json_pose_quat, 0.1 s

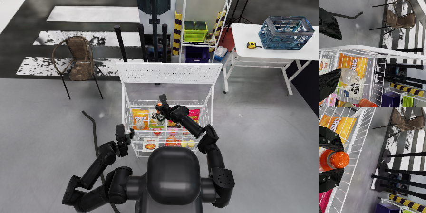R 668 80 128, 68 27 -68, 38 -93 1, 34. L 399 312 208, 75 15 -64, 20 -98 0, 66. Camera -81 36 1362, 51 3 -86, 5 -100 -1
{"right": {"position": [0.668, 0.080, 0.128], "rotation": [0.074, -0.898, -0.178, -0.395], "gripper": 0.034}, "left": {"position": [0.399, 0.312, 0.208], "rotation": [0.042, -0.901, -0.090, -0.422], "gripper": 0.066}}

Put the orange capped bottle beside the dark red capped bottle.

{"right": {"position": [0.671, 0.082, 0.149], "rotation": [0.077, -0.896, -0.176, -0.401], "gripper": 0.014}}
